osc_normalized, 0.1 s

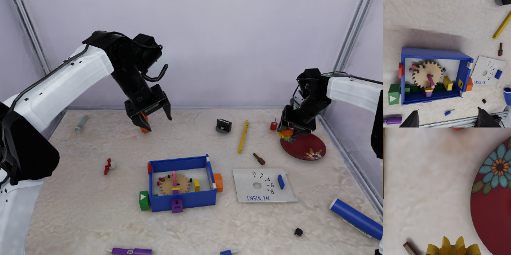R 488 -316 97, 30 23 -93, -18 -94 -29, 47. L 369 101 237, 14 -34 -93, 30 -88 37, 56. Camera -169 10 665, 77 0 -64, 0 -100 0

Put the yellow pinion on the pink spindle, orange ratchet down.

[0.000, 0.079, 0.032, 0.056, -0.030, 0.015, 0.16, 0.027, 0.014, 0.022, -0.059, 0.012, 0.032, -0.25]
